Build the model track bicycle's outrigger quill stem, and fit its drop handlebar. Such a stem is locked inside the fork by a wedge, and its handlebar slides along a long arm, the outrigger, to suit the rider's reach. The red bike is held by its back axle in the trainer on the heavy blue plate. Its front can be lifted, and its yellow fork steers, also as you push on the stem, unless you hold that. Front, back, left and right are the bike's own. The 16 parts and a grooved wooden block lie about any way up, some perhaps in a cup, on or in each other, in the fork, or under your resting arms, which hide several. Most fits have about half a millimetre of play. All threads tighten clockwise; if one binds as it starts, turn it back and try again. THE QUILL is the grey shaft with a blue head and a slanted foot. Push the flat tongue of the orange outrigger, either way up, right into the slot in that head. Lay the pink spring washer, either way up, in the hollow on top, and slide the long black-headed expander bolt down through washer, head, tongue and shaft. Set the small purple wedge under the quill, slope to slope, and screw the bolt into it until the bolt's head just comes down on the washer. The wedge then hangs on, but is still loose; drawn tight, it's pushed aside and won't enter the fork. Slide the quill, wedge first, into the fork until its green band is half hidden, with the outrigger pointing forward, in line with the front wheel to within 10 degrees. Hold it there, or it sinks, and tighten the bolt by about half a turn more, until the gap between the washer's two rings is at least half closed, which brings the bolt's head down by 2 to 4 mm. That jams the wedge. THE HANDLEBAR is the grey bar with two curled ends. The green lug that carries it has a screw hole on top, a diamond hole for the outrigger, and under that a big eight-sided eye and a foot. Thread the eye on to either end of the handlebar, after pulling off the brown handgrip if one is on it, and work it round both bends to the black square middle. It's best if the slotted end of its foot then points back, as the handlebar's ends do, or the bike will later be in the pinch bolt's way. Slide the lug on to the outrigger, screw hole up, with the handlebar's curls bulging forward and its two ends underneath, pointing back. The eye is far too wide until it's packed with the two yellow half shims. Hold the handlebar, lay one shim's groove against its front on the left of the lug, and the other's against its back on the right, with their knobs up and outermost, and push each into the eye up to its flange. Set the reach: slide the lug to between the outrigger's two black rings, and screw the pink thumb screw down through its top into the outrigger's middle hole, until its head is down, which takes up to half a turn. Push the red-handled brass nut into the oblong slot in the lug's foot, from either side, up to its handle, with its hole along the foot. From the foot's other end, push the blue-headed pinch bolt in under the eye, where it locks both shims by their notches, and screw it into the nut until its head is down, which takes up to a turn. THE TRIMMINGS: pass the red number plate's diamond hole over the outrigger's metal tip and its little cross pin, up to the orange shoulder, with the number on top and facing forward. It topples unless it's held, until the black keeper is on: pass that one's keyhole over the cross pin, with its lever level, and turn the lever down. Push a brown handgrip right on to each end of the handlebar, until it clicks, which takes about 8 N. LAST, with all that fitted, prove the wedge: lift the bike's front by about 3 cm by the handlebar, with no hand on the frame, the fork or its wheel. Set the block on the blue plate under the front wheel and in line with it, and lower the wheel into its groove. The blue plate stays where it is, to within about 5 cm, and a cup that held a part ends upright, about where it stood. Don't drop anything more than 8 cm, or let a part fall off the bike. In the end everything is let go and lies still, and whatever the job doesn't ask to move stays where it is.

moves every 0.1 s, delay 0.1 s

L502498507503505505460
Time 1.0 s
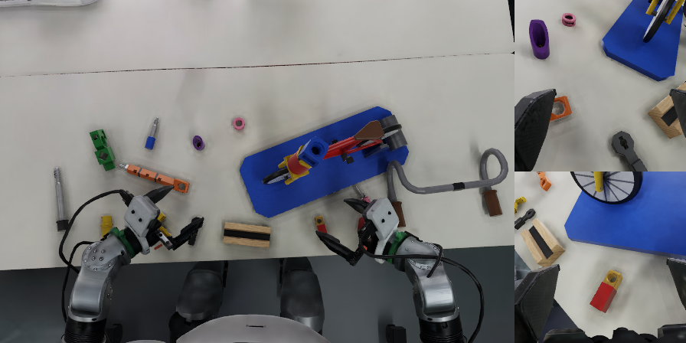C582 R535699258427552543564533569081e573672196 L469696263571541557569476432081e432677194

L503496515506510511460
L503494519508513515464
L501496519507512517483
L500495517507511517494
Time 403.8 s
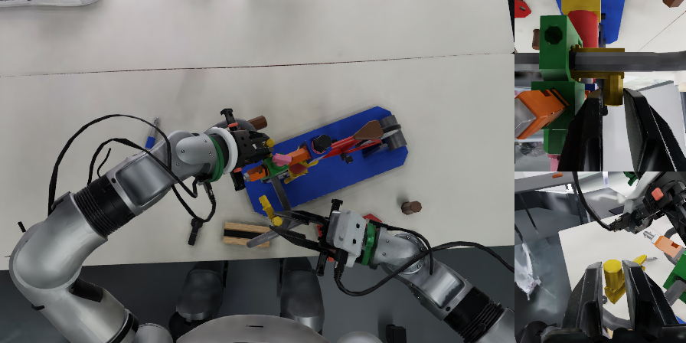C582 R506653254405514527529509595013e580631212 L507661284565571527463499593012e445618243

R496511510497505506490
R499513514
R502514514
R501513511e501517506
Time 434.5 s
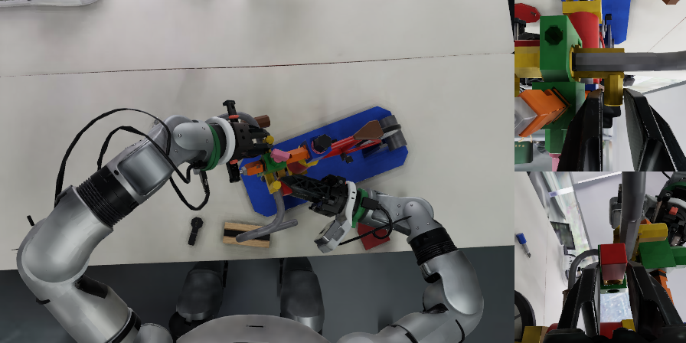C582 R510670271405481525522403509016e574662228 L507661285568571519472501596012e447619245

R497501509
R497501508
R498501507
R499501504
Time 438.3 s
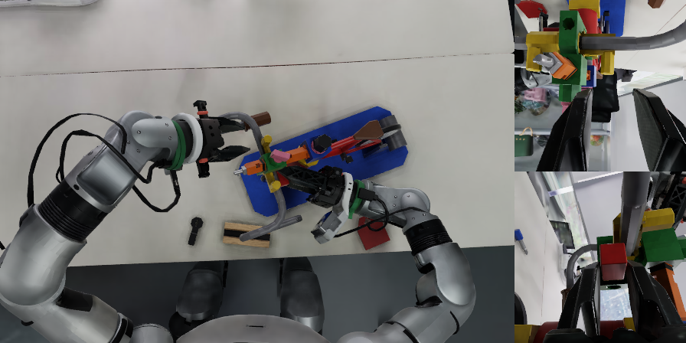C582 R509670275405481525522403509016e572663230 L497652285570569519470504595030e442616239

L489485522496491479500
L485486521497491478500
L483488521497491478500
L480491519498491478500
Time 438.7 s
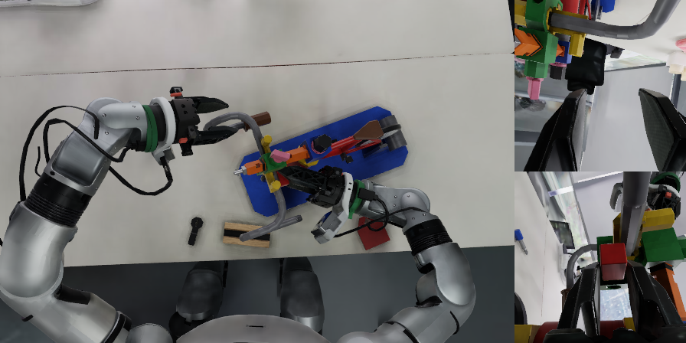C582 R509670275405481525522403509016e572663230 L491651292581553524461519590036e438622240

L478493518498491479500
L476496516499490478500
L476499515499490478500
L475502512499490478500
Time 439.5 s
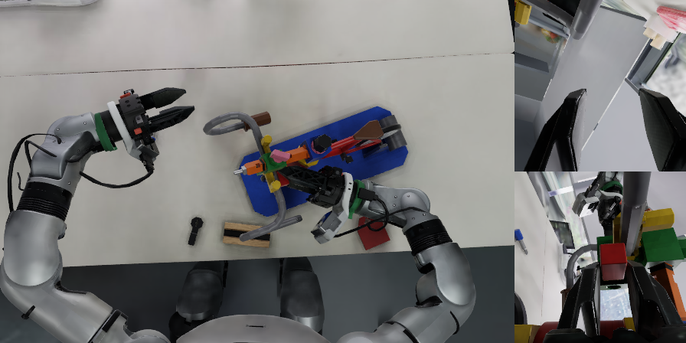C582 R509670275405481525522403509016e572663230 L474659301589515543456547576036e431636239

L481504502501489478500
L482503502502488478500
L483502502501487479500
L485501503500486479500
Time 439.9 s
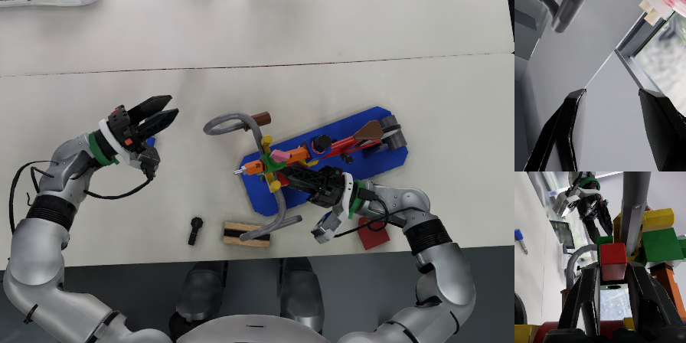C582 R509670275405481525522403509016e572663230 L467664301583495555458559569036e429644236

L485501503500486480500
L484501504499486480500
L484501504498486481500
L484500504497486481500
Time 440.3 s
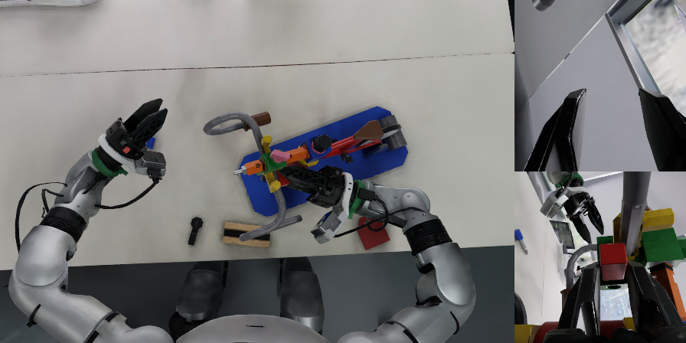C582 R509670275405481525522403509016e572663230 L462667302570480568462570560036e428649234

L484501504496485481500
L484502505495486481500
L484503505494486481500
L484504505494487482500
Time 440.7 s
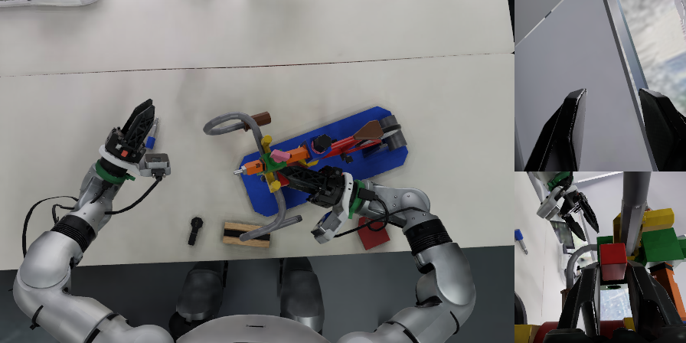C582 R509670275405481525522403509016e572663230 L457670303552471580468581550036e427653233

L484505504493487482500
L485505504492488481500
L486506503492489481500
L488507503491490480500
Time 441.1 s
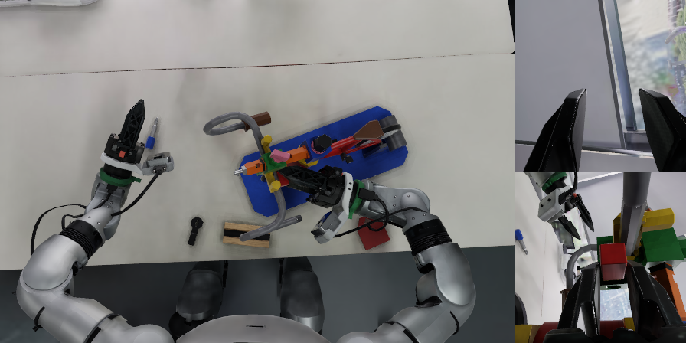C582 R509670275405481525522403509016e572663230 L451672304533470590479590538036e427655232

L489507503491490480500
L490507503491491480500e499507494
L491508502491492480500e499507494
L493506502491494480500
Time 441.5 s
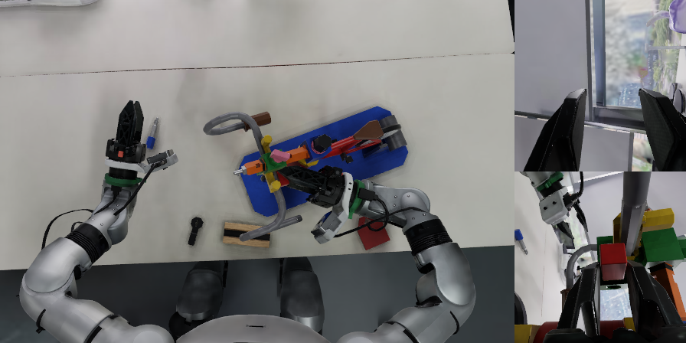C582 R509670275405481525522403509016e572663230 L447676305515476596497597525036e427657231

L496504503491495479500
L498507501491496479500
L499507501491497478500
L501507500491498478500
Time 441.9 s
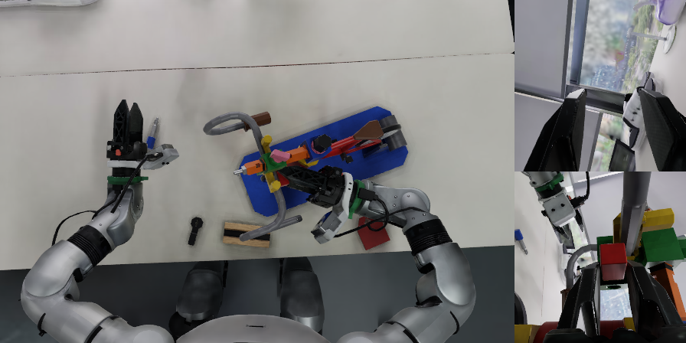C582 R509670275405481525522403509016e572663230 L445680306502485599517597514036e427658229

L502506500491499478500
L504505499492500478500
L505504499492501477500
L506503499493502477500
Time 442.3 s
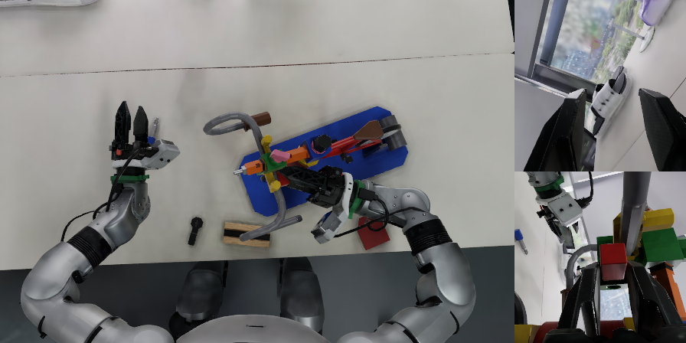C582 R509670275405481525522403509016e572663230 L445683306498497600541591503036e427659229

L506502498493503477500
L507501497494503478500
L508500497494504478500
L508501496494504477500
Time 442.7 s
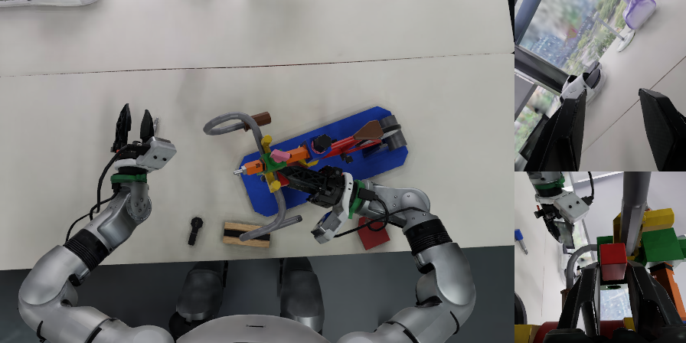C582 R509670275405480525522403509016e572663230 L446686305500508600563577494036e426658227

L507501495494504477500
L507502493494504477500
L506503492495504477500
L504507489494504477500
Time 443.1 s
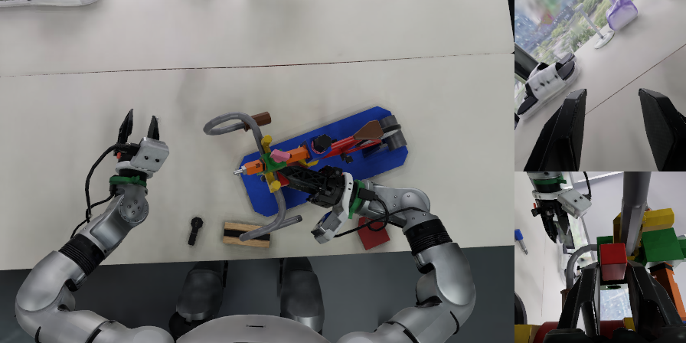C582 R509670275405481525522403509016e572663230 L448689303507516598580558485036e425659225

L502509488494503478500
L499513486492502479500
L497517484491501479500
L494520481491499481500e497506484
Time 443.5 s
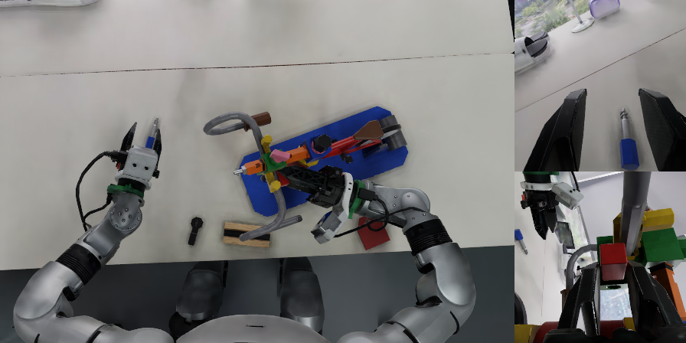C582 R509670275405481525522403509016e572663230 L449696298514525596591534478036e424660221

L493519482492498483500
L495513486494498487500
L496508489496498490500
L497508489496498492500
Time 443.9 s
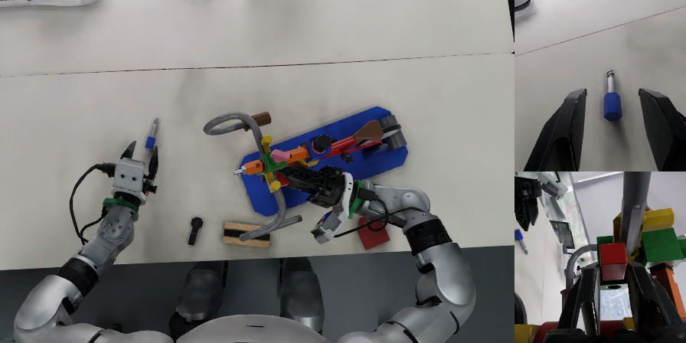C582 R509670275405481525522403509016e572663230 L446704292517533593596515478036e423662217

L496507491497498493500
L497505493497499494500
L498504493498499495500
L499504493498499496500
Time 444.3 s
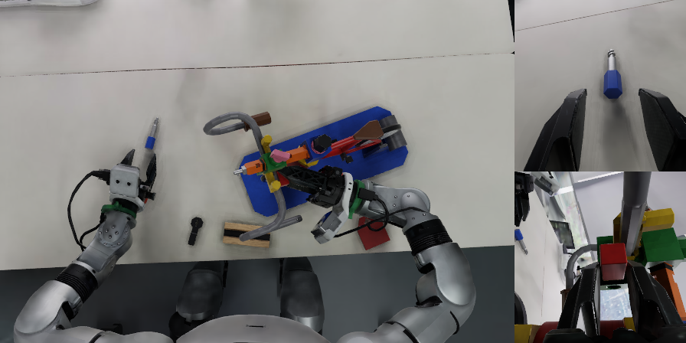C582 R509670275405481525522403509016e572663230 L445707289517536592598507480036e423662215

L498503494498499496500
L499503494498499496500
L499503494498499496500
L499501496
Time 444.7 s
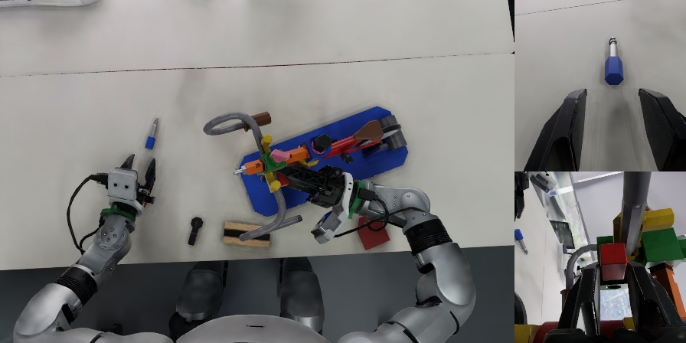C582 R509670275405481525522403509016e572663230 L444709287516538591598503481036e423663214

L500499498
L500498499
L501498499
L501498499
L501498499
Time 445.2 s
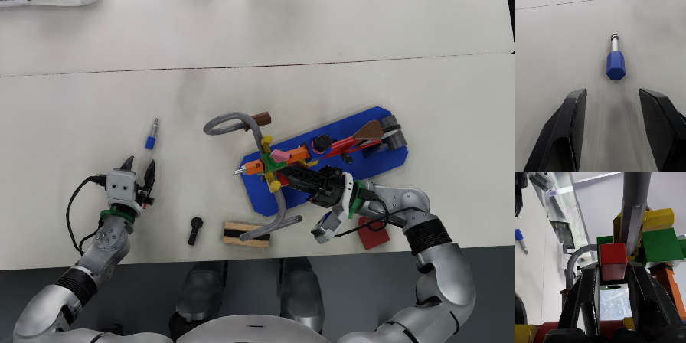C582 R509670275405481525522403509016e572663230 L443710286516539591598501482036e423663214

L501498499
hold
hold
hold
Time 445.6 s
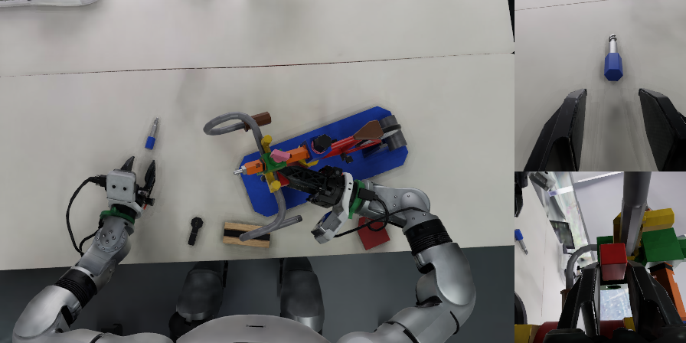C582 R509670275405481525522403509016e572663230 L444709286517539591598500482036e423663213

hold
L502502509500501500500
L504504516500502500500
L503507518499502500500
L501508512
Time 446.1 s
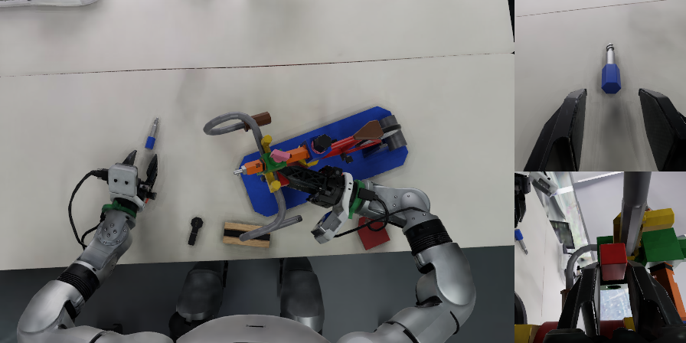C582 R509670275405481525522403509016e572663230 L445709290519537591598500480036e424664215

L501507510
L501506509
L502506508
L502506507
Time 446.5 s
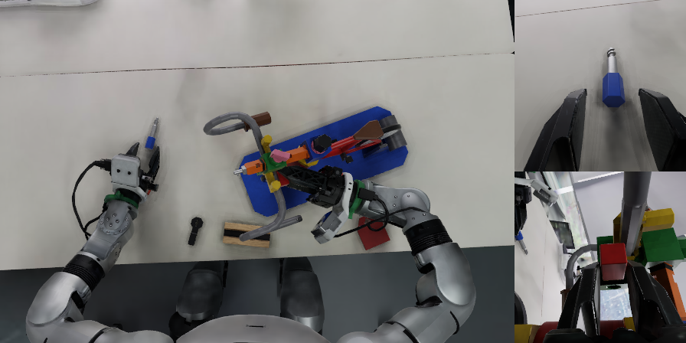C582 R509670275405481525522403509016e572663230 L446711293519538591598500479036e426666218

L502505505
L502506505
L502506506
L502505506
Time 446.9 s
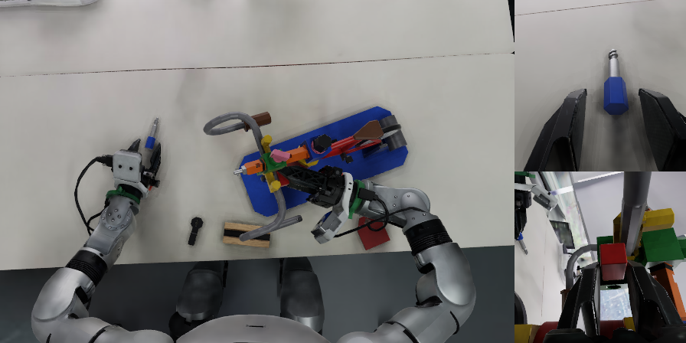C582 R509670275405481525522403509016e572663230 L446712296519538591598500480036e427667219

L501503503
L501502501
L502502500
L502502501
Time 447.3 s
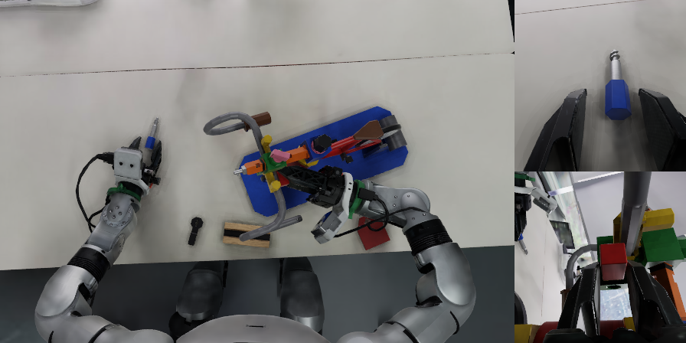C582 R509670275405481525522403509016e572663230 L446713297519538590598500480036e428668220

L502502501
L501501500
hold
hold
hold
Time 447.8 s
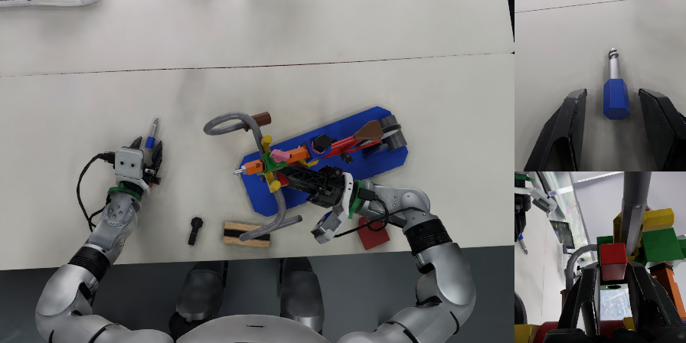C582 R509670275405481525522403509016e572663230 L446713297519539590598500480036e428668221

L501500500500501500465
L501500500500501500465
L500500500500500500480
L499500501500500500486
